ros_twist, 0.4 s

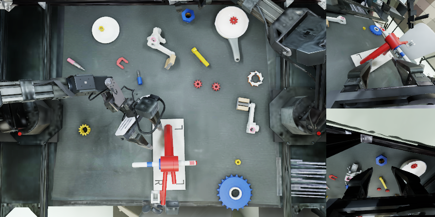R 362 -86 81, -1 0 -100, 21 -98 0, 58. L -69 31 126, -66 -60 -45, -74 45 50, 61. Camera -21 -3 832, 6 1 -100, 0 -100 -1

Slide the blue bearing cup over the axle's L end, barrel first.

right_twist: {linear: {x: -0.001, y: 0.001, z: -0.021}, angular: {x: 0.01, y: -0.01, z: -0.02}}
right_gripper: {position: 0.059}
left_twist: {linear: {x: 0.000, y: 0.000, z: 0.000}, angular: {x: 0.00, y: 0.00, z: 0.00}}
left_gripper: {position: 0.062}
